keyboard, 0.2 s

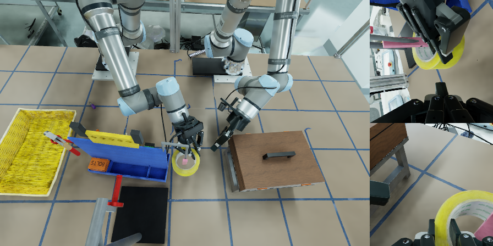R 80 683 230, 39 71 -59, -84 1 -55, 22. L 149 636 246, -56 61 -56, 30 78 55, 0. Camera 813, 5 87 49, 100 -5 0

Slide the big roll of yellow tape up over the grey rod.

R> a1 r30 s3 x22
